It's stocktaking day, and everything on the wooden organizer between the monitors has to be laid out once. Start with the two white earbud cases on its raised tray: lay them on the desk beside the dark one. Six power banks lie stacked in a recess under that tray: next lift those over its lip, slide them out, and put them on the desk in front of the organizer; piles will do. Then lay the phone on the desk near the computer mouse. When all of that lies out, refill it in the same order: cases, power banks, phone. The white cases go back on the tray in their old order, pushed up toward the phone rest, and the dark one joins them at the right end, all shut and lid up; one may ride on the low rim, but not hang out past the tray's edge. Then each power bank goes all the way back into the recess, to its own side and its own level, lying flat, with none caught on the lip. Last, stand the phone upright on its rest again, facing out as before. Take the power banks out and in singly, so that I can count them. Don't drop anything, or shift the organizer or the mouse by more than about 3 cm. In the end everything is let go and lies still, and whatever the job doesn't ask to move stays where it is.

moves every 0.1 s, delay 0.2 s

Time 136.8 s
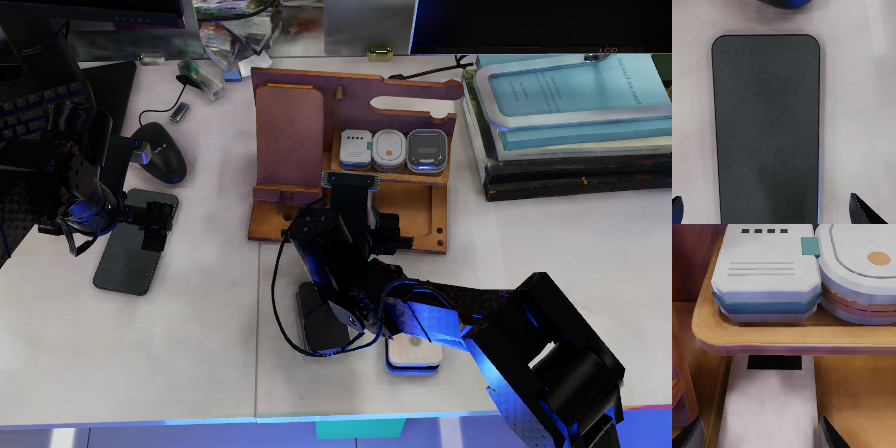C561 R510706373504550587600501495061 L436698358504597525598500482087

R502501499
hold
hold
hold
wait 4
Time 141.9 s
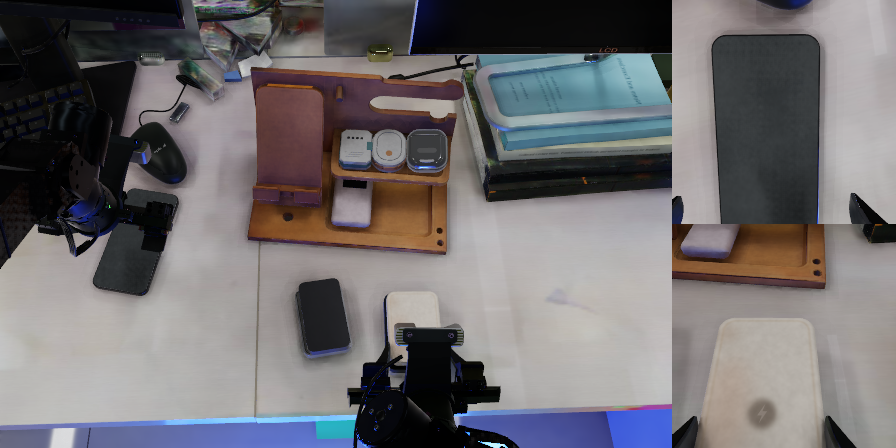C561 R529702322498551586600500502066 L436698358504597525598500482087

R500484539502505500490
R499494546502505500490
R496500548502504501490
R495502540502502502490
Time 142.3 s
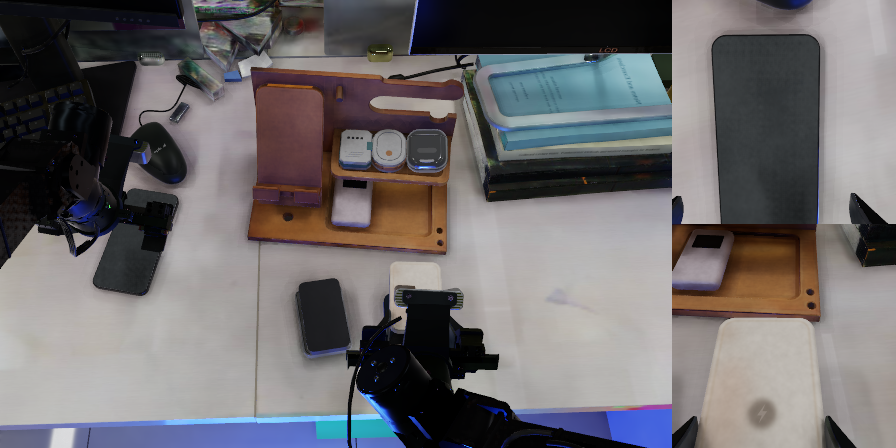C561 R530698334504551586600499496066 L436698358504597525598500482087

R495501531503501502490
R496497517503500502490
R497494508503500502490
R497493505503500502490
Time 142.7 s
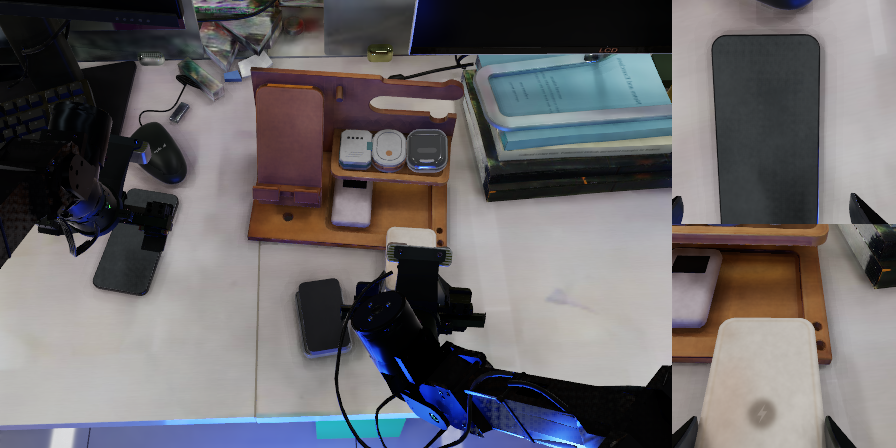C561 R529701345506552585600499493066 L436698358504597525598500482087

R498493505
R498493504
R498493504
R498495503
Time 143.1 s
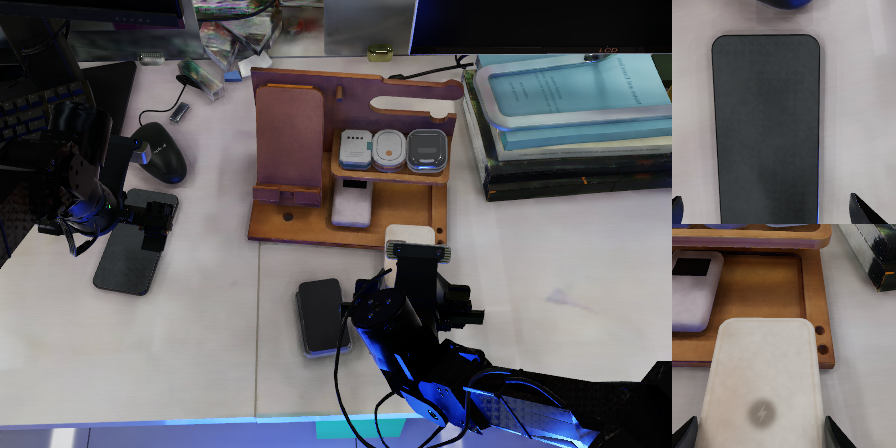C561 R529701346506551586600500494066 L436698358504597525598500482087

R499496502
R500498501
hold
hold
